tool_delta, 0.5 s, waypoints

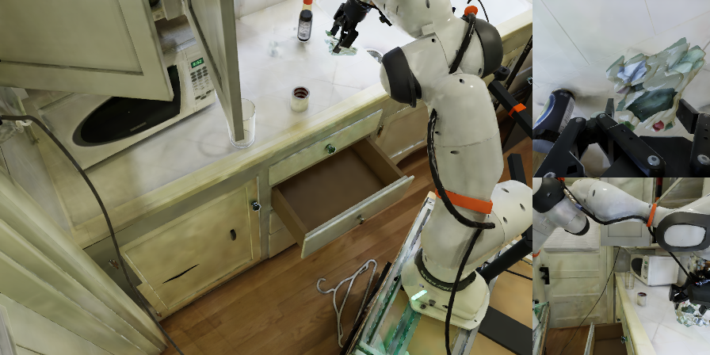R 214 918 1064, -39 92 -5, 9 -2 -100, 71. Camera 1011, 0 85 52, 100 0 0

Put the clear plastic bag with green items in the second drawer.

R524620484521508557460
